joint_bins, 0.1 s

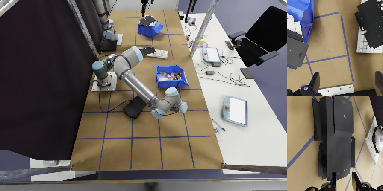R joints 47 -38 51 -51 -100 91, 473 -697 118, -69 40 -60, -44 42 79, 28. L joints -88 -84 -91 -100 92 12, 431 261 369, -9 3 -100, -17 -99 -2, 87. Camera 421 -1131 1018, 0 49 -87, 100 -1 -1

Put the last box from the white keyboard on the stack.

128 128 128 128 128 128 82 128 128 128 128 128 128 253
